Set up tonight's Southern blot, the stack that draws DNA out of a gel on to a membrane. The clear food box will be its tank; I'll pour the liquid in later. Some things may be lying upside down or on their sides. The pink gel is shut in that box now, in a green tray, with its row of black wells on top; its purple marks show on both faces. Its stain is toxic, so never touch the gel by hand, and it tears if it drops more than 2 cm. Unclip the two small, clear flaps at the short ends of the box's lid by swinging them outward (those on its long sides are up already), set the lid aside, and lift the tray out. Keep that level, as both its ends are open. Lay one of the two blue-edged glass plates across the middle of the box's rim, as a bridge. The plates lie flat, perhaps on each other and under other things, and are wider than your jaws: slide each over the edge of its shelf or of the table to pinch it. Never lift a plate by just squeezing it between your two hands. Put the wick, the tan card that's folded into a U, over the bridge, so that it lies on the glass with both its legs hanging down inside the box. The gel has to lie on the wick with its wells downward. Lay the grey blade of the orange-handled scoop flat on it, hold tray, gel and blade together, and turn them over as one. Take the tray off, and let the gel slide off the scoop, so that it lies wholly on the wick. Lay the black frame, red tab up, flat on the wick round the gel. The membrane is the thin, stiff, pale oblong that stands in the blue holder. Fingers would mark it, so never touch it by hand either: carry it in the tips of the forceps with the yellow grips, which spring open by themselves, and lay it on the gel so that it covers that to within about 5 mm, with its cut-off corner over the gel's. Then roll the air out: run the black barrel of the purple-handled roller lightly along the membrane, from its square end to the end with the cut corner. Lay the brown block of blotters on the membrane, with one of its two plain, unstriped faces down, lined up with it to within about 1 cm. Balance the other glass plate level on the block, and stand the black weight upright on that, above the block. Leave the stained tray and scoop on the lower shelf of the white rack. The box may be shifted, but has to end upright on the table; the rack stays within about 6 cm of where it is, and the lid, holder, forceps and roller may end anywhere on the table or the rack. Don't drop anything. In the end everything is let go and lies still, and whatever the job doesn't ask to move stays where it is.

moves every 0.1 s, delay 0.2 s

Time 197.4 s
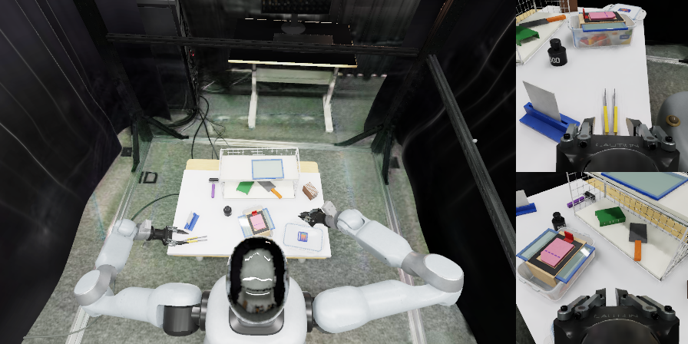C556 R552814403447572545565500576015e638720302 L419844384580558511514499401046e371755299

L508505501
L513509502
L517511500
L514510499
L511508499
L509506499
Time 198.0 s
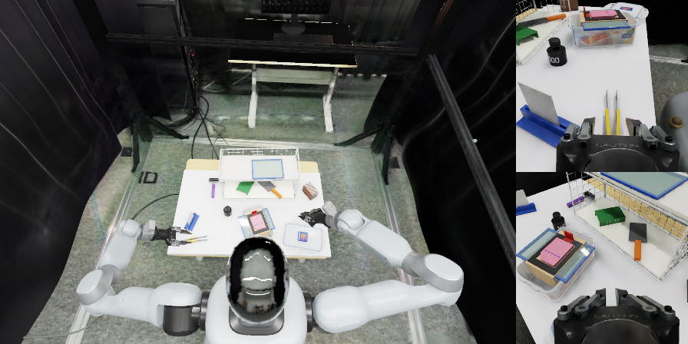C556 R552814403447572545565500576015e638720302 L423847385580558512514500401046e372757299

L508506499
L507506499
L507505499
L506505499
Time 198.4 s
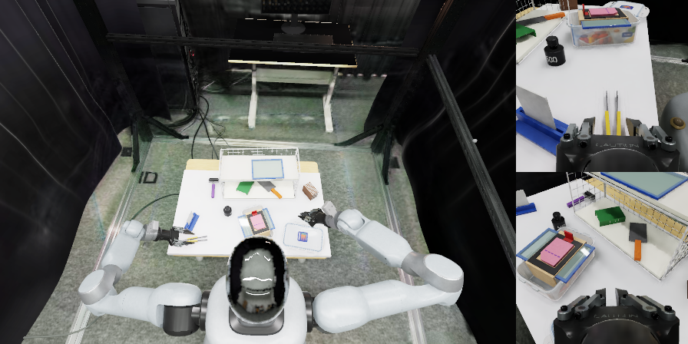C556 R552814403447572545565500576015e638720302 L426849386580558511514500401046e373758300

L507505499
L505504498500500500473
L503502498500500500473
L502501498500500500481
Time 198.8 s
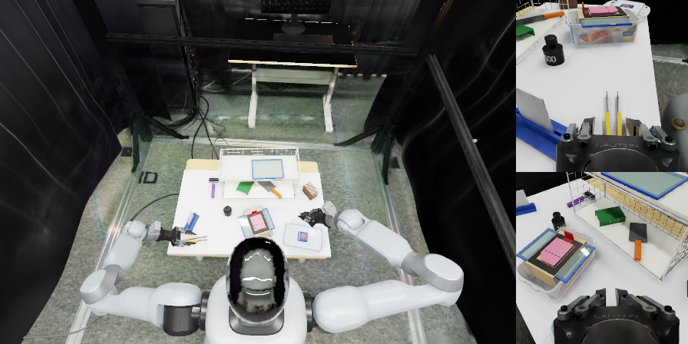C556 R552814403447572545565500576015e638720302 L428850386580558512514500401046e373759300

L501501499500500500495
L501501498
hold
hold
